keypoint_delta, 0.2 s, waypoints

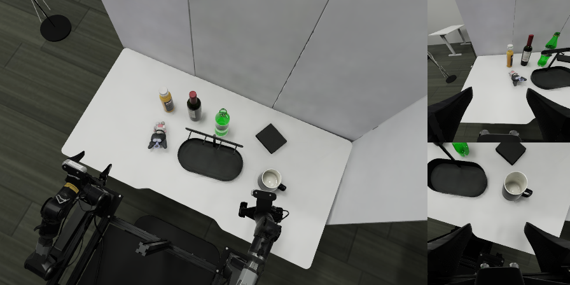R 167 1174 94, 0 92 39, 99 6 -14, 101. L -425 1104 251, 32 48 82, 91 10 -41, 101. Camera 1379, 0 96 28, 100 0 0

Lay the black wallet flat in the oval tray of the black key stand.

R573534625458494443457516504
